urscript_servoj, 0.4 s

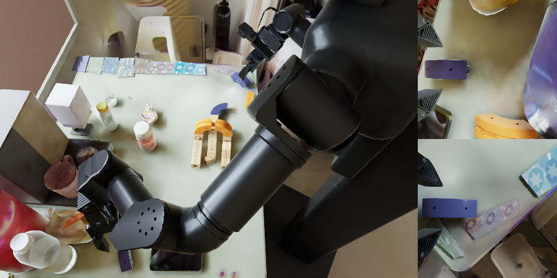R joints 7 -7 -15 -119 -29 88 -17, 337 -321 74, 31 -5 -95, -19 -98 0, 61. L joints -31 56 -52 -81 -11 69 -64, 323 525 76, -22 20 -96, -65 -76 -1, 61. Camera -10 539 986, 28 -45 -85, -85 -53 0
servoj([0.1291, -0.1292, -0.2644, -2.0776, -0.5113, 1.5420, -0.2994]) # right
rq_move(104) # right
servoj([-0.5395, 0.9837, -0.9154, -1.4192, -0.1994, 1.2112, -1.1153]) # left
rq_move(105) # left

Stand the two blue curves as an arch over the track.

servoj([0.1090, -0.2026, -0.1847, -1.8930, -0.5727, 1.3658, -0.3266]) # right
rq_move(103) # right
servoj([-0.5061, 0.9161, -0.8970, -1.2663, -0.1790, 1.0981, -1.0407]) # left
rq_move(102) # left
